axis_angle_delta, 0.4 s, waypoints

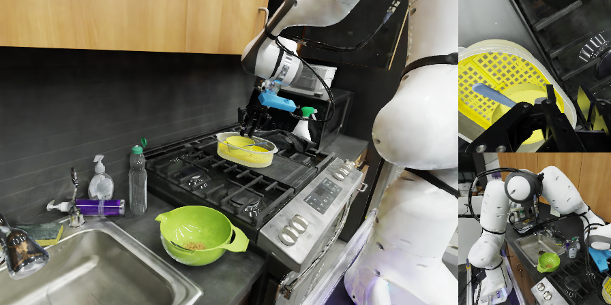R 556 -288 201, 22 11 -97, 43 88 20, 32. Camera 17 528 522, 55 -74 -38, -77 -63 11

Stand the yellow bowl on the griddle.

position: 2.7 -8.8 -1.3; rotation: 0.69 -0.72 -0.01 3.2; gripper: 3.2
